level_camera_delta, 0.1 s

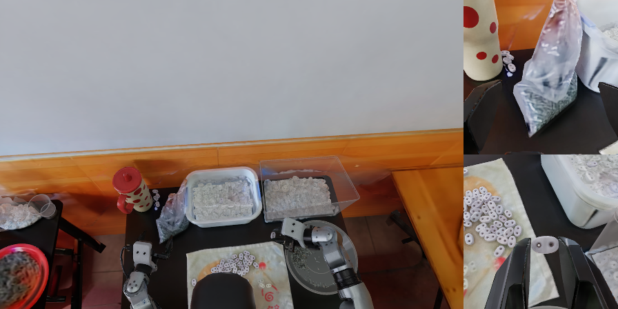R 142 929 242, -77 61 20, 26 1 96, 20. L -226 959 246, 19 30 94, 98 -5 -18, 82. Camera 1076, 1 87 49, 100 -1 0

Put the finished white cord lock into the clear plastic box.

R526472563502537506480 L500500500
